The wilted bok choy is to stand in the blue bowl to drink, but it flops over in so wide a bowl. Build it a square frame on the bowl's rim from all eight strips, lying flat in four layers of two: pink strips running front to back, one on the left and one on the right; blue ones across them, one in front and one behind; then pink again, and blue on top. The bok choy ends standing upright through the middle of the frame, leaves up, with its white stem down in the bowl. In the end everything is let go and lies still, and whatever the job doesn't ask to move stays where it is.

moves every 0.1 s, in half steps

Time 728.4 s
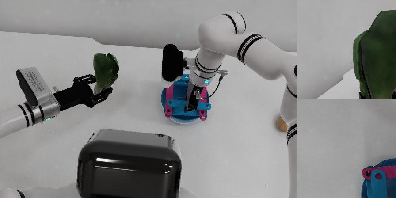C562 R525732364489599501510500600021e563634321 L470716371577531556559500419041e387645304

R492514503500496500490
R492514503
R490514503
R490512501500498502490
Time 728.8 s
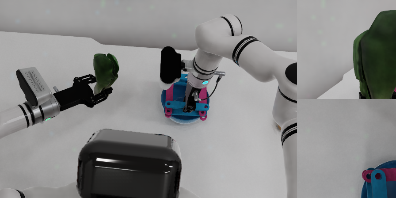C562 R525735365489599501508500600021e560636321 L470716371577531556559500419041e387645304

R494508501
R496502500
R496500500
R496500500
R494500501
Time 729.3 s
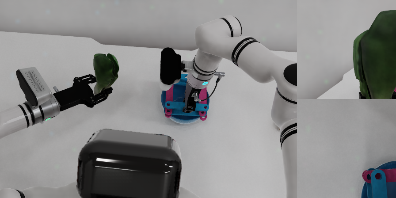C562 R524736365489599500507500600021e560637321 L470716371577531556559500419041e387645304

R494500501
hold
hold
hold
R498504500500498500490
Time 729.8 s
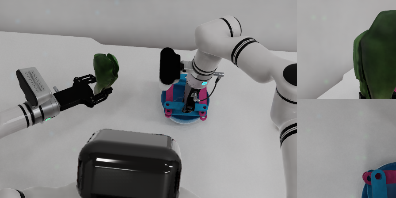C562 R524736365489599500507500600021e560637321 L470716371577531556559500419041e387645304

R500510498
R500510496
R502510498
R502506500500498500514
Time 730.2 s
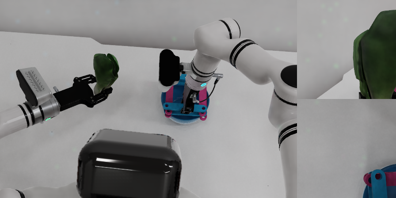C562 R523737365488599500506500600022e559638321 L470716371577531556559500419041e387645304

R502504500500498500513
R502502500500500500510
hold
hold
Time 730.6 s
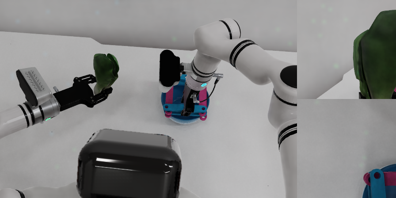C562 R524738365488599501505500600033e559637321 L470716371577531556559500419041e387645304

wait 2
R502478498
R500454498
R492432501499510508500
R478420500496520518500
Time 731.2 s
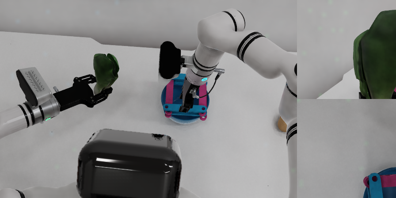C562 R521728364483599500511502599033e564633321 L470716371577531556559500419041e387645304

R474426499494526523500
R471438495492528525500
R467446493492526525500
R467452493492526525500
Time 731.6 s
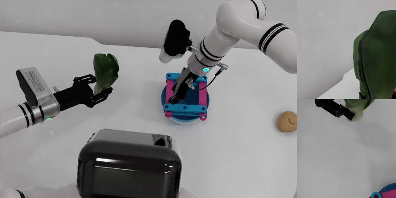C562 R514716363468595500527510596033e571630320 L470716371577531556559500419041e387645304

R465456493492526525500
R467458493492528525500
R465458493493526527500e536520478
R467458495493526527500e534522477
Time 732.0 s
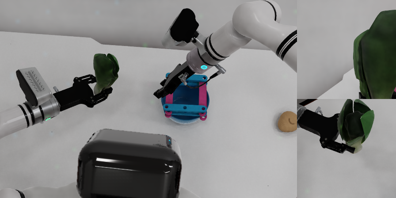C562 R505705361448585503544524587033e580632315 L470716371577531556559500419041e387645304

R469462493492528525495
R465458493492526525495
R463456494492526525495
R463456494492526525500
